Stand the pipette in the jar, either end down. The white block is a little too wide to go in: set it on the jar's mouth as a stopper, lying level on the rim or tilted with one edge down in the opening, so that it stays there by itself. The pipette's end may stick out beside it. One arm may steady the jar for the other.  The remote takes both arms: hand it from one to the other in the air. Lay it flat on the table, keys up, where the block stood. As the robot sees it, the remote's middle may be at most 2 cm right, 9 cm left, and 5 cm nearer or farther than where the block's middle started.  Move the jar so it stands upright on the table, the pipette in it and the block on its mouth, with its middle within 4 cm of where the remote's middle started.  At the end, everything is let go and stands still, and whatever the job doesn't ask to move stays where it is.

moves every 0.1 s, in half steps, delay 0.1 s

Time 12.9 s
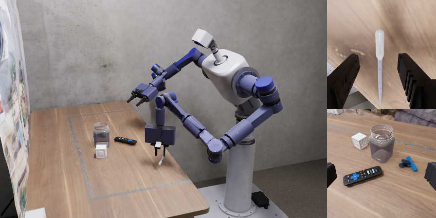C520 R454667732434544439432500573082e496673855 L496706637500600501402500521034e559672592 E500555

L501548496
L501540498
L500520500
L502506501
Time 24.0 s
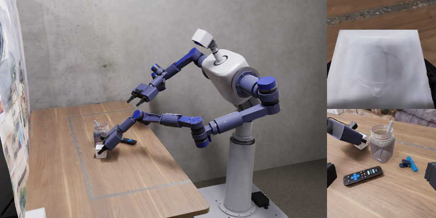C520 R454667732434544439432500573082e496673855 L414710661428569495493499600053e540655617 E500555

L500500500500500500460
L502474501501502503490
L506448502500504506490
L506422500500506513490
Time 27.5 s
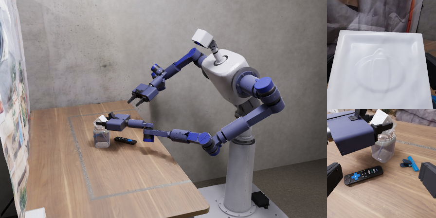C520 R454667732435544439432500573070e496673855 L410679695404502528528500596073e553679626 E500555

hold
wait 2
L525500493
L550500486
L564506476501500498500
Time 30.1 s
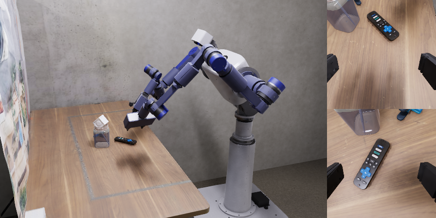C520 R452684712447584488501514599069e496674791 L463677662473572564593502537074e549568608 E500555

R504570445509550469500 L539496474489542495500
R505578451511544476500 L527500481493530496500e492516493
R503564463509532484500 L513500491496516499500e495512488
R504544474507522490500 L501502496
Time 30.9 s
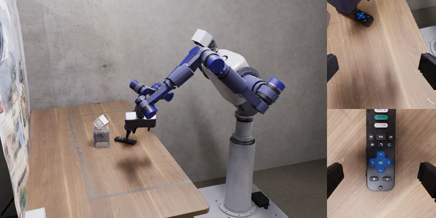C520 R453703698470594515544500590069e506663764 L471677656495577564600500508074e547571609 E500555

hold
R501518498500500500494
R503538497500500500494
R503548497
R503548499
R502540501
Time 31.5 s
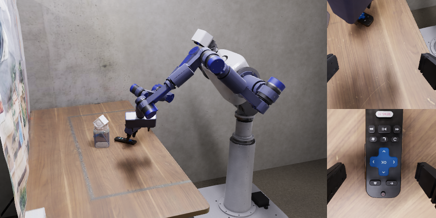C520 R453710697470594514543500590064e507665765 L471677656495577564600500508074e547571609 E500555

R500532500
R500516500
R500504500
hold
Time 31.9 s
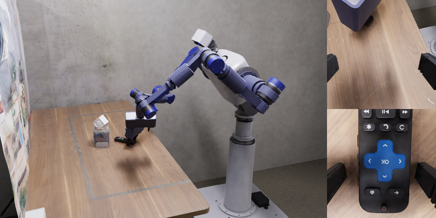C520 R453715697470594514543500590064e508667765 L471677656495577564600500508074e547571609 E500555

hold
R500500500499500502460
R500500500499500502460
R500500500500500500460
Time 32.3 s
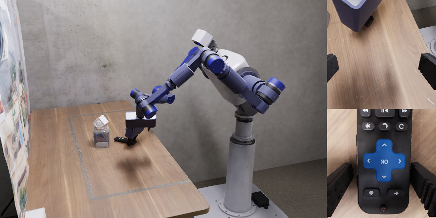C520 R453716697469594514543500590046e508667765 L471677656495577564600500508074e547571609 E500555

R500500500500500500460
R500500500500500500460
R500500500500500500460
R504472501
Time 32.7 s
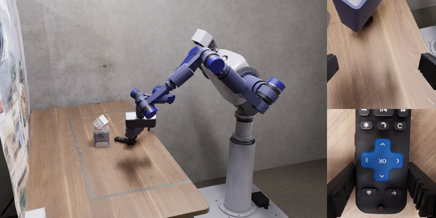C520 R453716697469594514543500590041e508667765 L471677656495577564600500508074e547571609 E500555

R510444503
R523434499500472500490
R535436494500444500490
R539452495500432500490
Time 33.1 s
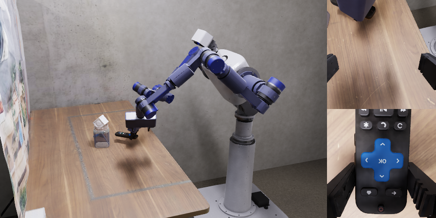C520 R457705697468594510529500596041e506667767 L471677656495577564600500508074e547571609 E500555

R540466494500426500490
R537474490499424502490
R535476490499422502490
R528478490500422500490
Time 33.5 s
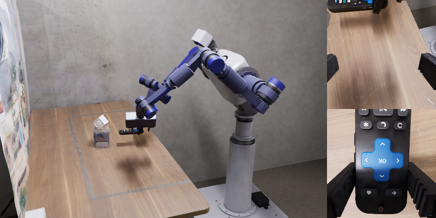C520 R466697695467594491473500596041e501671777 L471677656495577564600500508074e547571609 E500555

R521482488500424500490
R512484483500424500490
R508488482500422500490
R500492479500424500490
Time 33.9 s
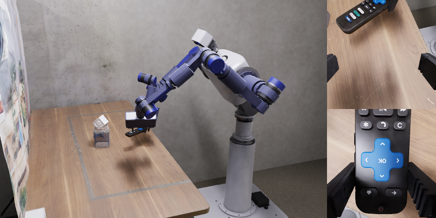C520 R470694692478594474423500563041e495669785 L471677656495577564600500508074e547571609 E500555

R494494479500424500490
R491494481500428500490
R491496481501434498490
R495496484501452498490
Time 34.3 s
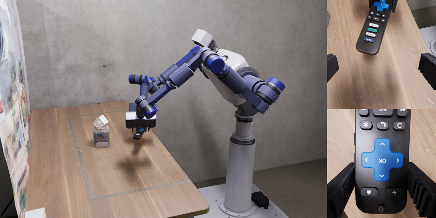C520 R469694687498594467400499505041e490663787 L471677656495577564600500508074e547571609 E500555

R495494488500468500490
R498498493500484500490
R501498498
hold
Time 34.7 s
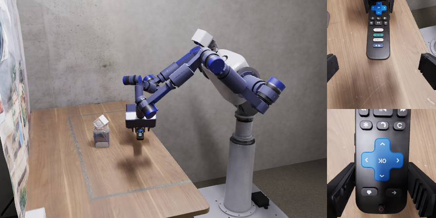C520 R468693686503594467400500491041e489660786 L471677656495577564600500508074e547572609 E500555

hold
hold
L498514514502500501486
L494530525503502499486
L493544536501502498493
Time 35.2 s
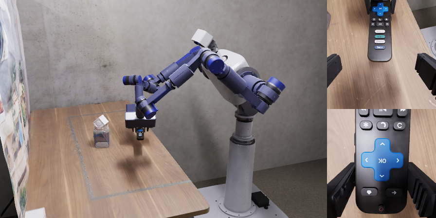C520 R468693686503594467400500491041e489660786 L470678657495577564600500508065e546573609 E500555

L493550542
L496548541
L497542537
L499534529
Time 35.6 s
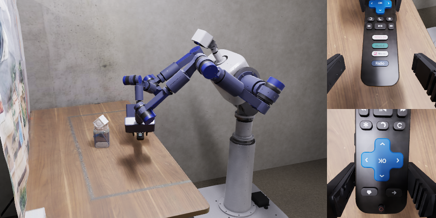C520 R468693686503594467400500491041e489660786 L469689666496577564600499508061e542579613 E500555

L499528523e490524499
L500514513e495516494
L501506504
hold
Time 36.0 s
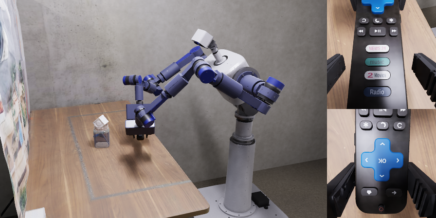C520 R468693686503594467400500491041e489660786 L469693670496576565600499507061e540583614 E500555

hold
hold
L500500500500500500460
L502500501500500500460
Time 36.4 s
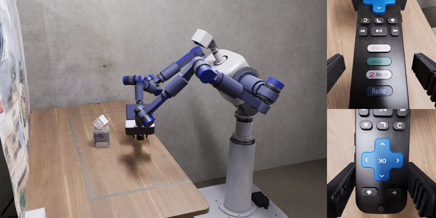C520 R468693686503594467400500491041e489660786 L469693670496576564600499507055e540583613 E500555

L500498500500500500460
L498498499500500500460
L502500501500500500460
L500500500500500500460
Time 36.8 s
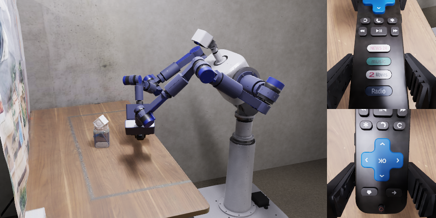C520 R468693686503594467400500491041e489660787 L469693670496576564600499507041e540583613 E500555

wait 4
R497478516496502501540
R497456530491506503540
R481452542479516508536
R467458551469522513519
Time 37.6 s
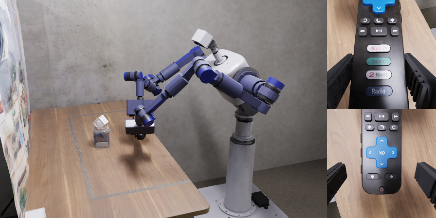C520 R468685690498591459400496497080e488664795 L469692670496576565600500507041e541583613 E500555

R455480549460528515500
R449498543455532517500
R447510542455532517500 L482500492500486500490
R446510539455532517500 L463500484500472500490
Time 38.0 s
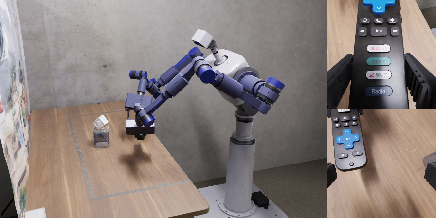C520 R459682697479575437402488518082e492677813 L469692670495576565600500509041e541582613 E500555

R446510539453534517500 L443500474500456500490
R447510540453534517500 L429498467500446500490
R449510541455532517500 L422504463500440500490
R449510541455532517500 L418512461500438500490e498506493
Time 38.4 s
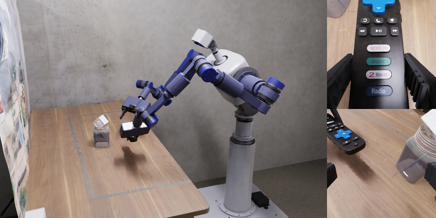C520 R446683706451541423414488549082e511696830 L454693663470576557588499548041e541582613 E500555

R448510538453534517500 L413528458500438500490e489524501
R448510538453534517500 L411540457499440502490
R440512504465524512500 L416552461500444500490
R429516473479516508500 L421558465500448500490
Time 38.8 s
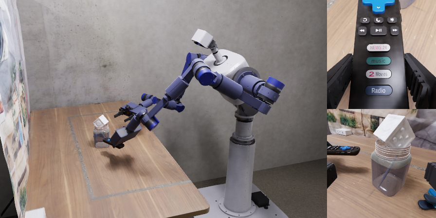C520 R435684712432512428427497568082e529707832 L436699654450577540562500579041e539586614 E500555

R442506463488508505500 L450558478500468500490
R461504465 L478554491500486500490
R481500480 L492544498
R495498494 L500536500
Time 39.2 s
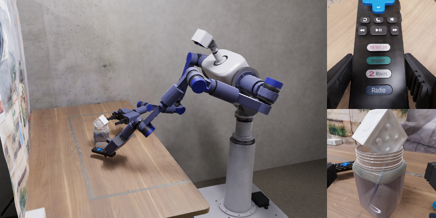C520 R423686706427505431431501573082e529707823 L427712650443577529544499590041e534597620 E500555

L502520501
L500506500
hold
hold
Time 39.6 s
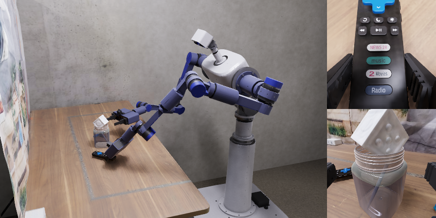C520 R423686706427505431431501573082e529707822 L427715651443577529544499590041e533600619 E500555

hold
hold
R486502483 L500498500500500500528
R475504467502498501500 L500498500500500500528
R470502463 L500500500500500500523
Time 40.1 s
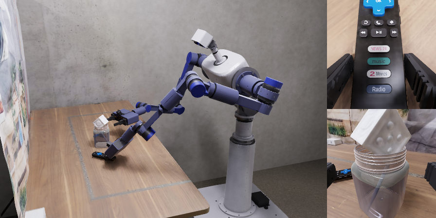C520 R422687704428506431431501572082e527706821 L427715651443577529545499590053e533600619 E500555

R467498465 L500500500500500500506
R472498470
R477498474
R481500480
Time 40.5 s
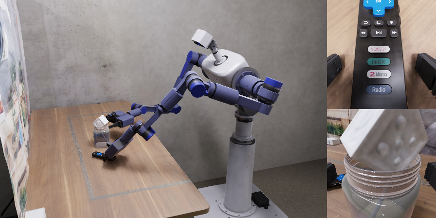C520 R415687697428506431431500572082e521702815 L427714651443577529545499590068e533600619 E500555

R483498482
R484498485
R484498485
R490500491
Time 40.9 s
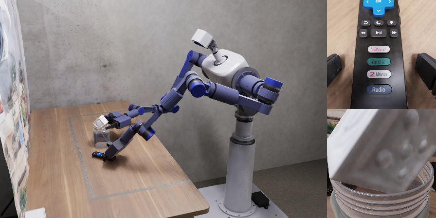C520 R412688694428506431431500572082e518701813 L427714651443577529545499590068e533600619 E500555

R497498497
hold
hold
R500498500500500500460 L513482493
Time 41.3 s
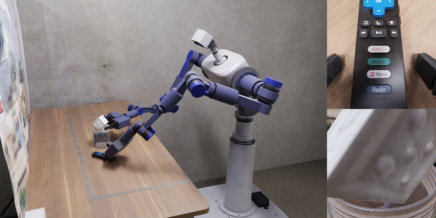C520 R411687693428506431431500572082e517700812 L427714651443577529545499590068e534599619 E500555

R500498500500500500460 L527464487
R504478501500500500460 L537440476
R508456502500500500460 L544430472
R537464509500500500460 L549418465
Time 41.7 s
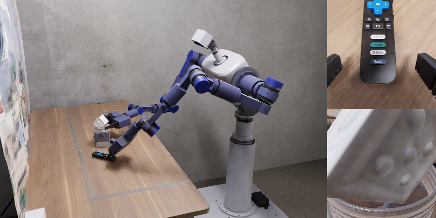C520 R412684693428506431431500572080e519701812 L435705647443577529544499590068e539588611 E500555

R564480516 L552412462
R578498520 L547416464
R580500520 L544422467
R580502520 L532444477
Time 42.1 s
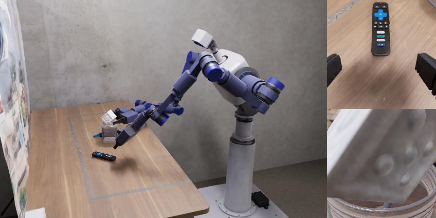C520 R425681696428506431430499572080e527706813 L444690641443577530544498590068e547575604 E500555

R580502520 L522458484
R573506521 L511478491
R567512519 L503494497
R539524510
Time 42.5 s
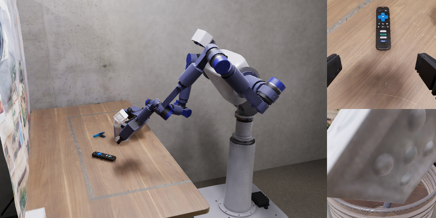C520 R441682701428506431430499572080e541711816 L448683638442576529544499590068e553567602 E500555

R513534504
R502528501
R500522500
R500510500
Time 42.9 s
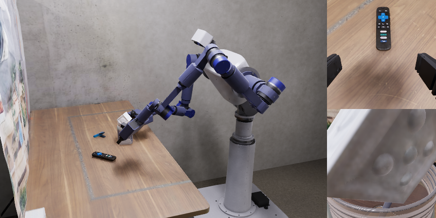C520 R444687701428506431431500572080e546712818 L448683638442576529544499590068e553567602 E500555

hold
hold
hold
R500500500500500500514
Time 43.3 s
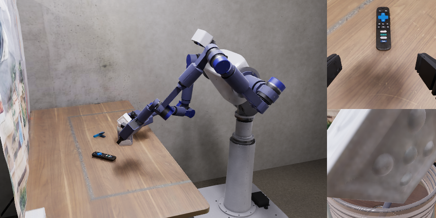C520 R444688701428506431431500572080e546712818 L448683638442576529544499590068e553567602 E500555

hold
hold
hold
hold
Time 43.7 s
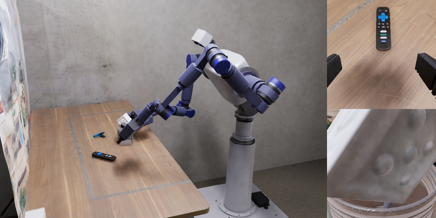C520 R444688701428506431431500572084e547712819 L448683638442576529544499590068e553567602 E500555

hold
R510498509
R519498519
R523500522
R524500524
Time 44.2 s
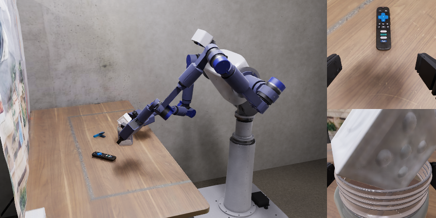C520 R447687703428506430430500572084e549713821 L448683638442576529544499590068e553567602 E500555

R539494537
R552490550503500499500
R559480558506500494500
R561468561509500490500
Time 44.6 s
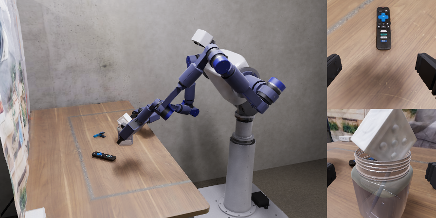C520 R456685712428507431430500572084e556714828 L448683638442576529544499590068e553567602 E500555

R548472548507502492500
R534480533504502495500
R516490515
R503496503
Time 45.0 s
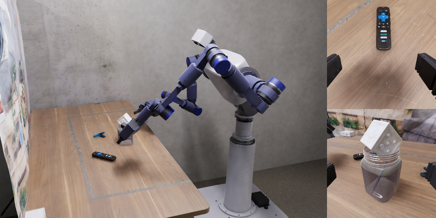C520 R465680721428514432431501572084e561714833 L448683638442576529544499590068e553567602 E500555

hold
hold
hold
hold
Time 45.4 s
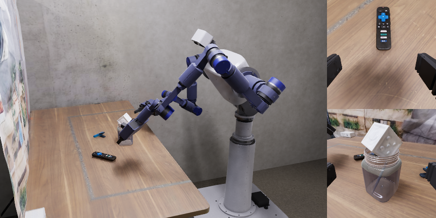C520 R465679721428514432431501572084e561714833 L448683638442576529544499590068e553567602 E500555

hold
hold
hold
hold
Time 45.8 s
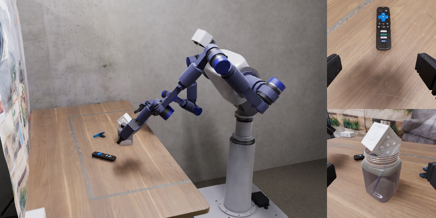C520 R465679721428514432431501572084e561714833 L448683638442576529544499590068e553567602 E500555

hold
hold
hold
hold
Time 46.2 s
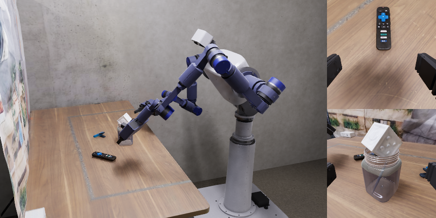C520 R465679721428514432431500572084e561714833 L448683638442576529544499590068e553567602 E500555

hold
hold
hold
hold
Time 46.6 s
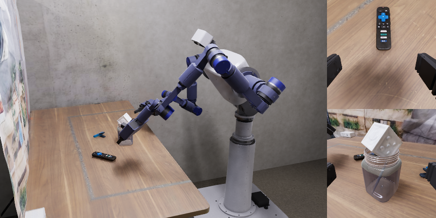C520 R465679721428514432431501572084e561714833 L448683638442576529544499590068e553567602 E500555

done
